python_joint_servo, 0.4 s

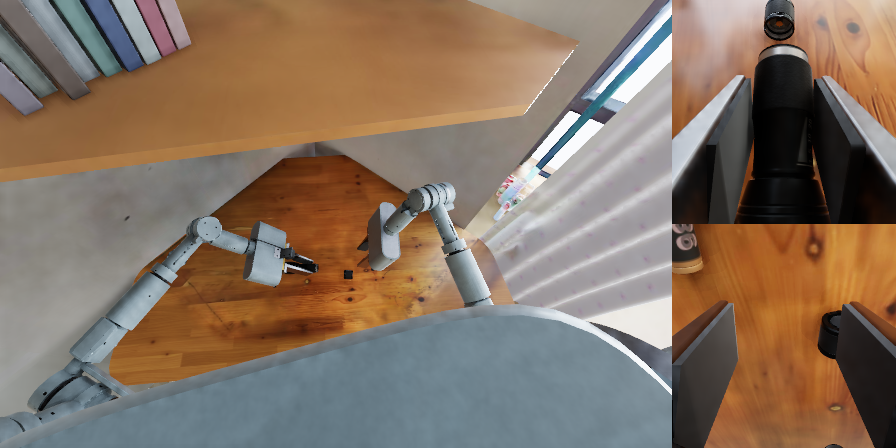R joints 112 -85 -96 -90 22 100 117, 390 -205 69, 8 26 -96, -96 29 0, 47. L joints -111 -93 134 -76 -56 69 73, 396 -36 71, -21 -74 -64, -96 27 0, 26. Base. Head -15 60. Camera 73 -16 856, 49 -15 -86, -25 -97 3
right.servo_j([1.961, -1.486, -1.680, -1.577, 0.377, 1.739, 2.033])
right.gripper.move(0.047)
left.servo_j([-1.944, -1.616, 2.333, -1.324, -0.975, 1.205, 1.266])
left.gripper.move(0.026)
base.move(0.000, 0.000, 0.000)
head.move(-0.269, 1.046)

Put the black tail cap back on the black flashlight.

right.servo_j([1.877, -1.547, -1.673, -1.619, 0.369, 1.686, 2.025])
right.gripper.move(0.046)
left.gripper.move(0.000)
head.move(-0.268, 1.044)
